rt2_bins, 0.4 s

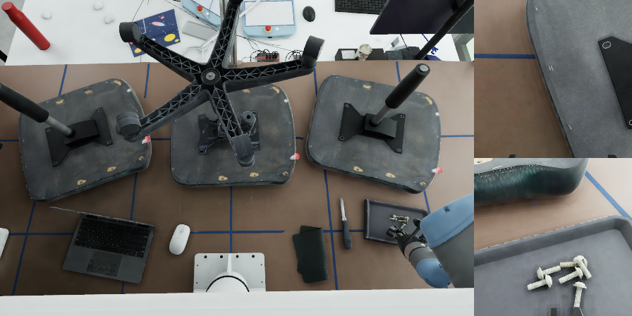R 191 -648 24, 44 -23 -87, -48 -88 -1, 20. L 498 853 205, -5 -3 -100, -1 -100 3, 87. Camera 124 -29 1131, 32 0 -95, -2 -100 0

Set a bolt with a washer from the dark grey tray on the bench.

0 128 128 128 128 128 128 205 128 128 128 128 128 128 0
